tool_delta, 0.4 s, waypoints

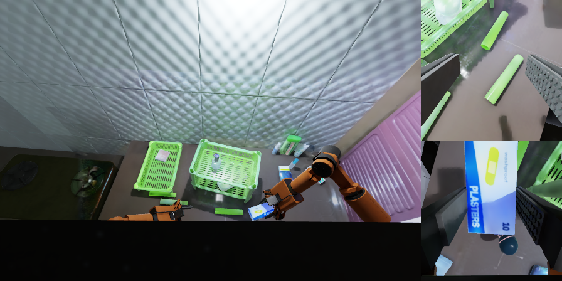R 222 757 204, -26 96 -8, -28 0 96, 47. L -69 791 188, 62 75 25, 37 0 -93, 66. Base. Camera 944, 0 81 59, 100 0 0

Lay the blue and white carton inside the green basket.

R619544589501500495497 L506519500497501503499 B500500500
